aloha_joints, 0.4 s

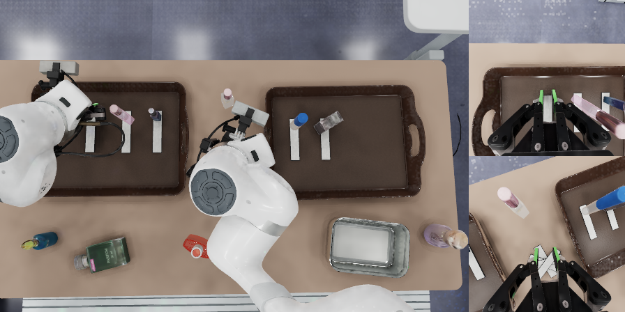R joints 42 26 -2 -102 -24 135 77, 568 -9 48, 36 -13 -93, -35 -94 -1, 38. L joints 17 19 -21 -122 19 161 -18, 664 350 32, 38 0 -92, 0 -100 0, 23. Camera 465 13 854, 10 -3 -99, 0 -100 3
[0.295, 0.336, -0.374, -2.126, 0.325, 2.811, -0.322, 0.25, 0.732, 0.453, -0.041, -1.785, -0.413, 2.354, 1.339, 0.43]

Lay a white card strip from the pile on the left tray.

[0.283, 0.352, -0.358, -2.127, 0.345, 2.827, -0.338, 0.00, 0.759, 0.451, -0.061, -1.777, -0.432, 2.314, 1.441, 0.43]
